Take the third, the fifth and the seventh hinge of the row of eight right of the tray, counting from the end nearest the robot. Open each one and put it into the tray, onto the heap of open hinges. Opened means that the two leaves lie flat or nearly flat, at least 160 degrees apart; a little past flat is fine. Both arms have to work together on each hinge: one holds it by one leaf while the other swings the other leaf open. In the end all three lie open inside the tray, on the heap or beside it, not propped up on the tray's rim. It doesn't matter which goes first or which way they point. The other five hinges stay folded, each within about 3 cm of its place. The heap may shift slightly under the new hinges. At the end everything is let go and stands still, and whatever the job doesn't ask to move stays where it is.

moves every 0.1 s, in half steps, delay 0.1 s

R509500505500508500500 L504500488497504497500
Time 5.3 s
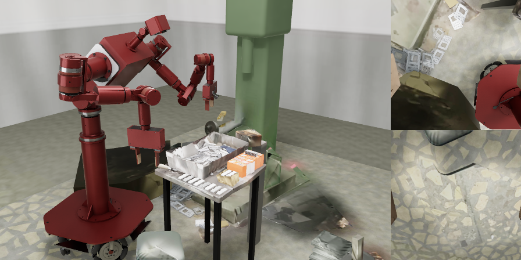C520 R449668598503600499593497465075e394581555 L516669796499600501467500406074e487651830

R516504513499514498500 L505502481494508496500
R533506523500528496500 L511502452487520490500
R548506532502542495500 L517500426481530486500e506490515
R562506541504554494500 L514500403473538481500e499498513
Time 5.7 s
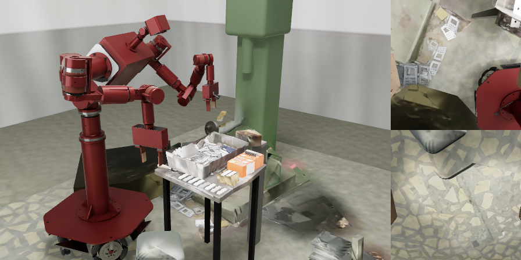C520 R455668602505600499585495447075e399582557 L519669787505600492456495410074e487651830

R574508548503564492500 L509500390467544477500
R577508550503566492500 L491502385464548476500
R577508550503566492500 L478500384463550474500
R575508551503566492500 L460500391463550474500
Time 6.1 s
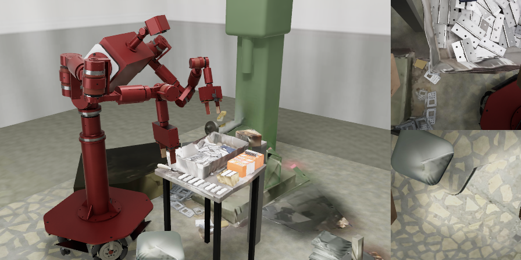C520 R471668611510599498546493411075e413585563 L521668761515591462425485435074e483653831

R575508551503564492500 L444502395461552475500
R577508550502564490500 L428504404462550477500
R575508551502566490500 L414504412464548476500
R576508553503566492500 L415504431470542480500e424530505
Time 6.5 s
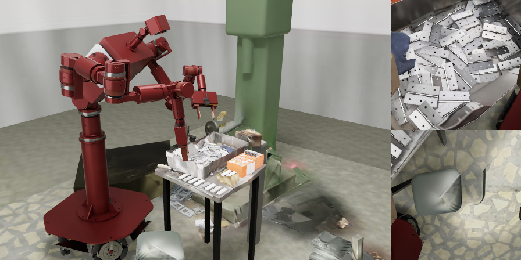C520 R488669620515599494492495400074e428588575 L509666738512571431404491474074e470660833

R576508553503566492500 L422506448477534486500e436522503
R565508547501556493500 L441506468484522492500
R554506541502546495500 L463504485492512497500
R536506530501530497500 L481506495497506499500
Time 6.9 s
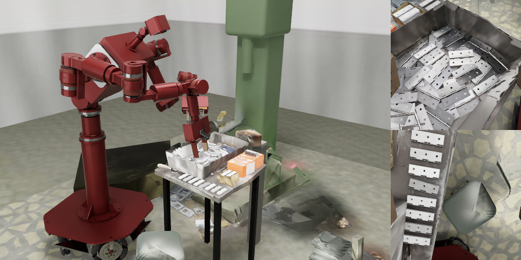C520 R504670629516598489446499416074e440591588 L496666727503558419400501497074e459665834

R522506521499516498500 L493506503
R509504511499508498500 L493506505
R500504506 L495506504
R498504505 L495506504
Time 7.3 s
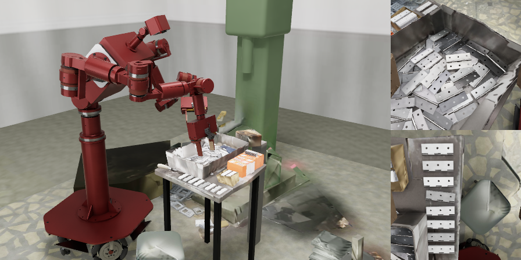C520 R508670632516598487435501424074e443592595 L495666726502557418400501498074e458665834

R498504505 L493504505
R499504503 L495502504
L498502501
hold
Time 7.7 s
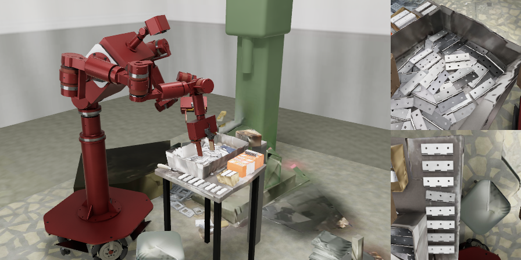C520 R508670632516598487435500424074e443593595 L494666726502557418400501499074e458665834

hold
R505512502
R510522502
R521546504
R531568507
R534590510
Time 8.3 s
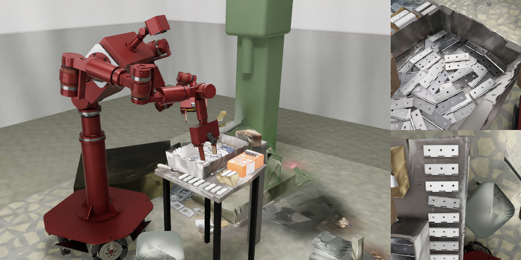C520 R512677633516598487436501424074e445597599 L494666726502557418400501499074e458665834

R539606512
R530610509
R521608509
R509588507
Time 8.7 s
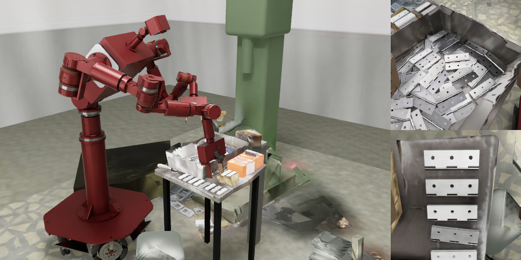C520 R519700634516598487436500423075e447608611 L494666726502557418400501499074e458665834

R502568506
R501546502
R497530503
R499514503
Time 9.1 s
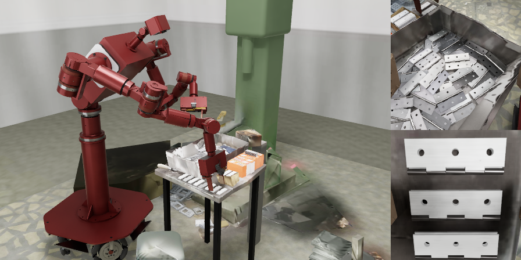C520 R520713635516598487436500424075e447615619 L494666726502557418400501499074e458665834

hold
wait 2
R501500502
R501502502
R503504501
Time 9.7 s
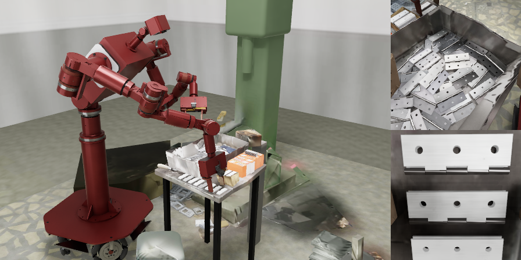C520 R520715635516598487436500424075e447616620 L494666726502557418400501499074e458665834

R503506501
R501506502
R499504503
hold
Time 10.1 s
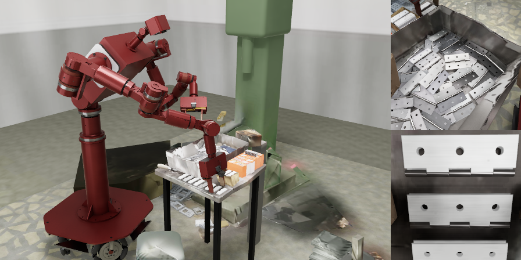C520 R521715635516598487436500424075e447616621 L494666726502557418400501499074e458665834

hold
hold
hold
R500502500
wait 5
R500500500500498500475
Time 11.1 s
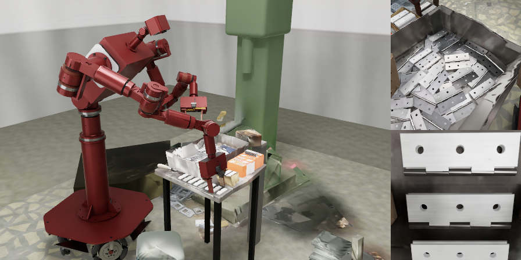C520 R520716635516598487436500424075e447616622 L494666726502557418400501499074e458665834

R500500500500498500475
R500500500500500500488
R500502500500500500488
R500500500500500500488
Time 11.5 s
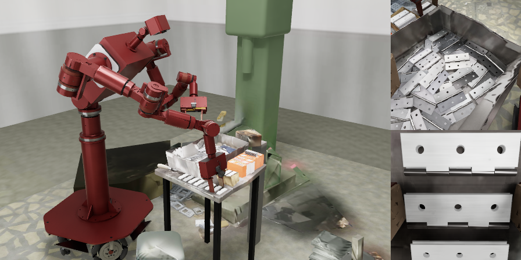C520 R521716635516598487436500423063e447616621 L494666726502557418400501499074e458665834

R500486500
R500472500
R500440500
R501410497
R500388500503502501490
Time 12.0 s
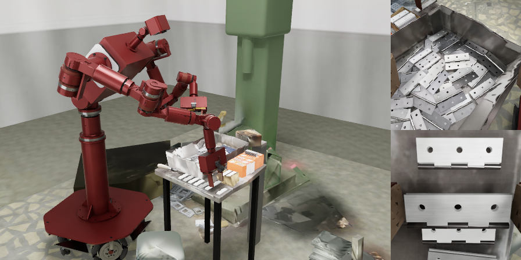C520 R520707636516598487436500423063e448612617 L494666726502557418400501499074e458665834

R496376506
R483392542516516507490
R470410575529530514490
R459448599537536517490 Le493504488
